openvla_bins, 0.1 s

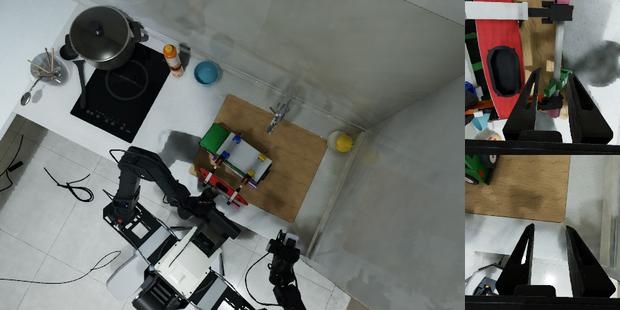R 190 289 1227, 24 -55 80, 93 36 -4, 30. L -71 165 1331, 49 -16 86, -52 74 44, 25. Camera 1458, 1 -16 -99

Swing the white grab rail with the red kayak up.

128 128 128 128 128 128 84 129 129 130 128 127 127 71
